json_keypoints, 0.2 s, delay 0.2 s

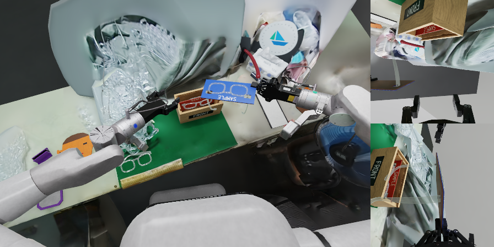R 443 -258 271, 55 80 -22, 19 13 97, 2. L 459 26 241, 62 -71 -33, 70 69 -18, 58. Camera 119 20 844, 37 -5 -93, -15 -99 0
{"right": {"points": [376.4, -354.4, 296.9, 440.6, -259.5, 259.6, 444.9, -256.5, 281.4]}, "left": {"points": [384.5, 110.8, 280.9, 486.2, 52.6, 234.1, 431.7, -1.5, 248.0]}}

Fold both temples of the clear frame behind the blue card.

{"right": {"points": [409.4, -292.2, 287.0, 472.4, -191.9, 265.3, 478.8, -193.9, 284.2]}, "left": {"points": [384.3, 110.8, 280.8, 486.0, 52.5, 234.1, 431.8, -1.4, 248.0]}}
